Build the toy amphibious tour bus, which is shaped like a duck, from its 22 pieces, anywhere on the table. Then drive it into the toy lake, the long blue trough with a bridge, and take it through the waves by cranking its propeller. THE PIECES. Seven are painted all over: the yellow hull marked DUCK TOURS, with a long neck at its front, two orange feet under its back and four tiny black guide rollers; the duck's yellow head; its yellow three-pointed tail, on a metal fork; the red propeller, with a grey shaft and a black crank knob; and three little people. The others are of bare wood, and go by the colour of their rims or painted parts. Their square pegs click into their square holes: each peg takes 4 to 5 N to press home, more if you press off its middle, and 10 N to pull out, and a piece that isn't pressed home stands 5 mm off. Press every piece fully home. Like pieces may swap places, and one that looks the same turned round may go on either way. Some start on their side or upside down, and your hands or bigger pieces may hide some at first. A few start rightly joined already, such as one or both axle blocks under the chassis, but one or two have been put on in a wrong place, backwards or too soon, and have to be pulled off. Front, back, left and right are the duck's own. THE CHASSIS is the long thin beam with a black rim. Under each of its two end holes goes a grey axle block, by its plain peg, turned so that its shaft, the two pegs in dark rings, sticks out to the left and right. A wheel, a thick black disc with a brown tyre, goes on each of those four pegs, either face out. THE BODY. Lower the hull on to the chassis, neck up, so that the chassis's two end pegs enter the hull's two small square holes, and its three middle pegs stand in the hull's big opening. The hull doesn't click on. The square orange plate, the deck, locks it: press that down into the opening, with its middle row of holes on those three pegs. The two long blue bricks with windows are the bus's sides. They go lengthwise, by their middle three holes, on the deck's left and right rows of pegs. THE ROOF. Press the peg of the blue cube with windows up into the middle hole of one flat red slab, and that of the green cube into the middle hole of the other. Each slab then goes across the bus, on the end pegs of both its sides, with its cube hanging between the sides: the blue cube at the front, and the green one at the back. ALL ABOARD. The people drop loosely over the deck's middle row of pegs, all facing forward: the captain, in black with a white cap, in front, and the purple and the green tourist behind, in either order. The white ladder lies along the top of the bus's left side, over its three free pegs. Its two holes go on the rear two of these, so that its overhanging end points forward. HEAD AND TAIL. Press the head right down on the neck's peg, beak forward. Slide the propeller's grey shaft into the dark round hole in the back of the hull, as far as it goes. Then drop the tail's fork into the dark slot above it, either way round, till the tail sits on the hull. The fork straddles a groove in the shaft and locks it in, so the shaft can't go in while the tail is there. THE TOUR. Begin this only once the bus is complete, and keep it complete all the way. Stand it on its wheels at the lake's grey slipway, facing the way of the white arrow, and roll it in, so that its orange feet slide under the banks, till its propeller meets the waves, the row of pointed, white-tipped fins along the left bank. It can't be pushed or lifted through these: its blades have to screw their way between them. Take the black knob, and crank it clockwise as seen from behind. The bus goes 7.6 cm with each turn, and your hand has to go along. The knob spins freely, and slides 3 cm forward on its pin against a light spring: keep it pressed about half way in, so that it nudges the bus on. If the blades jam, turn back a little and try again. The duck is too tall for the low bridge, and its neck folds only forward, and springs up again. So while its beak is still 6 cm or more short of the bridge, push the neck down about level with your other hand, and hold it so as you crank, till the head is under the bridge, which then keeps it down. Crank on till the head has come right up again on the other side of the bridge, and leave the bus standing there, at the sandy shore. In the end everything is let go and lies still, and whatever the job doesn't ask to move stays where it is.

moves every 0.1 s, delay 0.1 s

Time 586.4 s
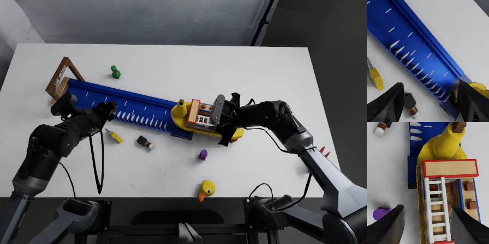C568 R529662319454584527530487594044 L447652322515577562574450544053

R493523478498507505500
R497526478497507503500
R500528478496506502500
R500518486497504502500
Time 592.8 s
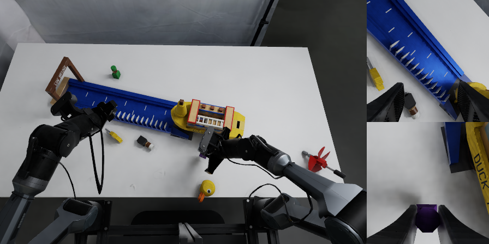C568 R525687303456588520542500591020 L447652322515577562574450544053

hold
hold
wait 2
R498489503501503502490
R496479506502505504490
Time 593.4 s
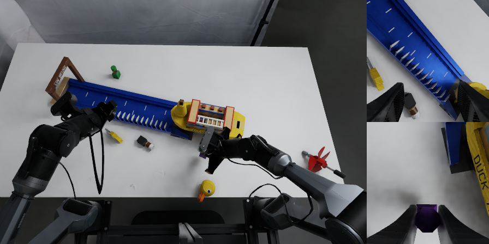C568 R525686303456587521542500591020 L447652322515577562574450544053

R496463510503509506490
R496452512504512508490
R499445512503516508490
R503443512502519509490
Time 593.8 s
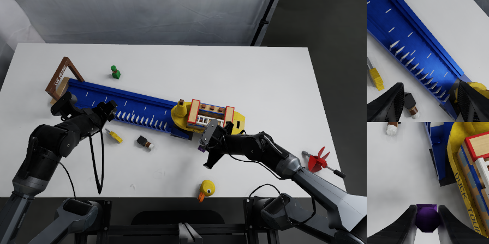C568 R523674306453583529551500586020 L447652322515577562574450544053

R507448511500521508490
R511453511499522507490
R513462512498522505490
R514469512497522504490
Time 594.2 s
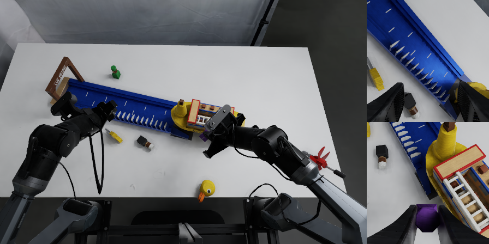C568 R526657310454579541570504571020 L447652322515577562574450544053

R514478514496523503490
R514484515495523502490
R513491517495523500490
R512498518494522499490
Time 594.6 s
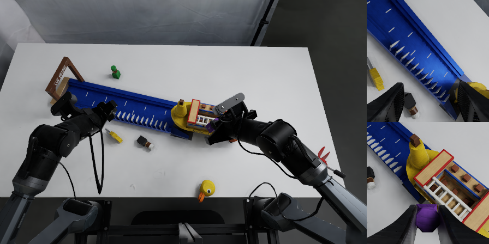C568 R530648314463579549586509551020 L447652322515577562574450544053

R511505519493522498490
R511508520493522497490
R510511520494522497490
R510513521494522496490
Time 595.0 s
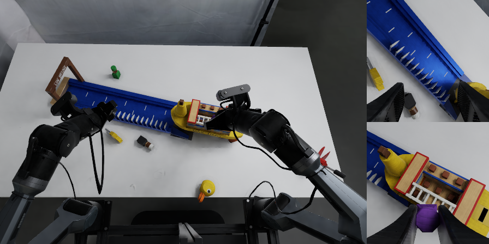C568 R534648320477583551596510527020 L447652322515577562574450544053

R510515521495523495490
R510516521495523494490
R511517521496522494490
R510517519497520494490
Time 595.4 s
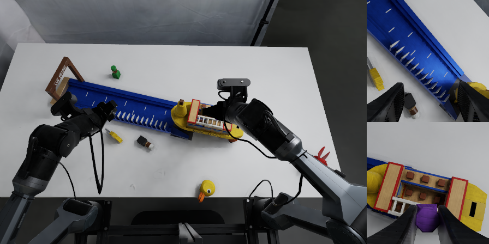C568 R537652325493586550600506504020 L447652322515577562574450544053

R507514514498514495490
R505514510499510496490
R503513507500507497490
R502513506500505497490
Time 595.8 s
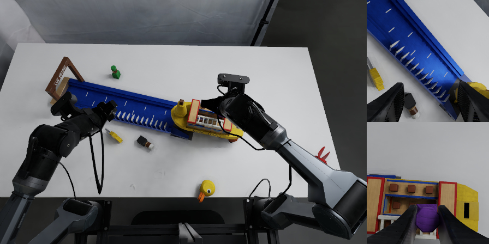C568 R539656330506588548599501485020 L447652322515577562574450544053

R502514505499504497490
R501512504499502498490
R500513502
R500514502
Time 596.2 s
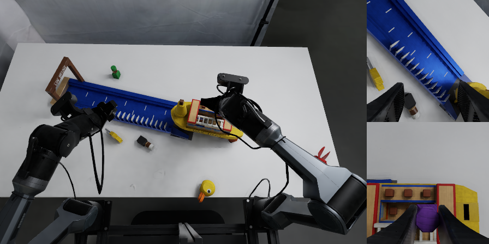C568 R540658331510587548598500479020 L447652322515577562574450544053

R499515502
R499513503
R499510503
R499507503
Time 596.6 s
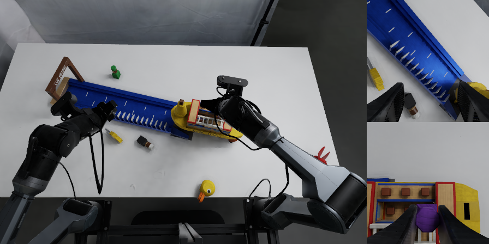C568 R540660331511587547598499479020 L447652322515577562574450544053

R499506503
R499506503
R498506502
R498506502
R499505502
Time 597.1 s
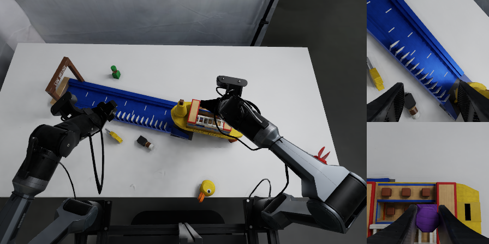C568 R540661331511587547598499479020 L447652322515577562574450544053

R499505502
R499504501
R499504501
R500504501
R500504501
R500504501
R499504501
R499503501
R499503501
R500503501
R500502501
R500502501
R500502501
R499502501
R499503501
R499502501
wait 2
R500502501500501499490
R499502501
R499504501
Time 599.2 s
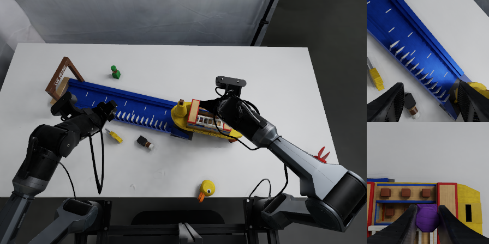C568 R540662332511587547598499479020 L447652322515577562574450544053

R499506500
R499507500
R499509499
R498509499
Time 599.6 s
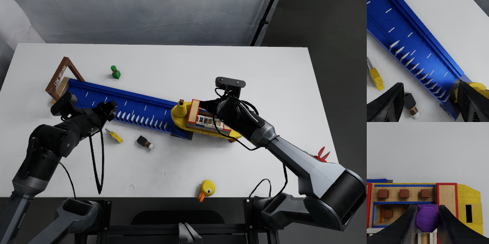C568 R540664332512587547598498478020 L447652322515577562574450544053

R498509499
R498507499
R498506499
R498505499
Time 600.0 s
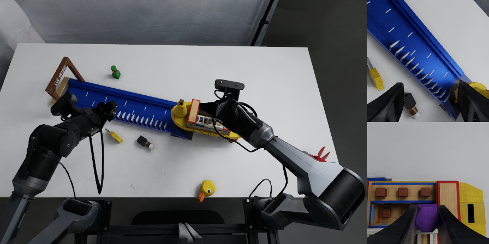C568 R540666331512587547598498478020 L447652322515577562574450544053

R498505499
R499505500
R499505500
R499505500
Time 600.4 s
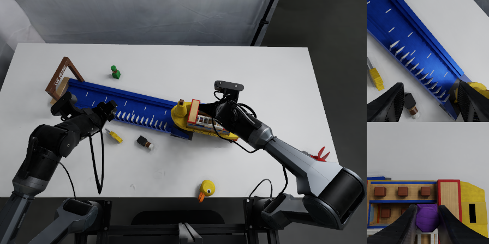C568 R540668331512587547598498478020 L447652322515577562574450544053

R499505500
R500507500
R500508500
R500509500
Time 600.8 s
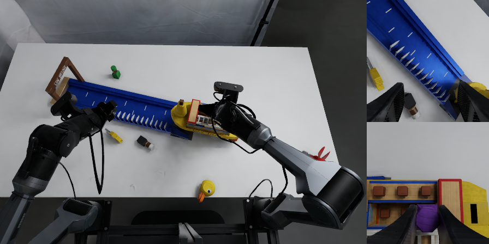C568 R540669331512587547598498478020 L447652322515577562574450544053

R500508501
R500508501
R500507501
R500506501
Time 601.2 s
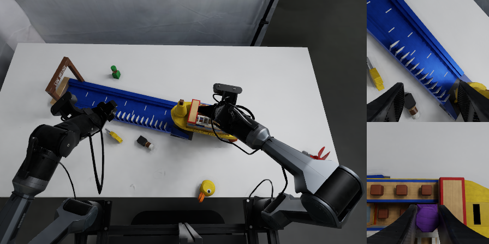C568 R540671331512587547598498479020 L447652322515577562574450544053

R500505501
R500505500
R501505500
R501505500
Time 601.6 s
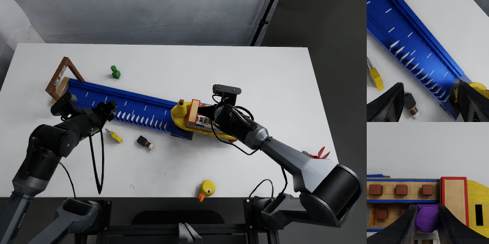C568 R540673332512587548598498479020 L447652322515577562574450544053

R501506500
R501507500
R501508500499501500490
R501508499
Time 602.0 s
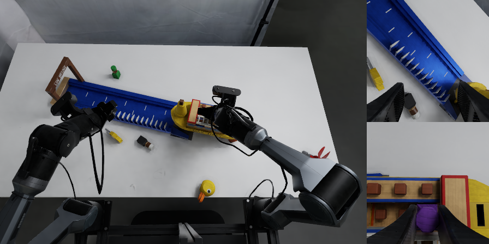C568 R540674331512587547598498479020 L447652322515577562574450544053

R501506499
R501504499
R501502500
hold
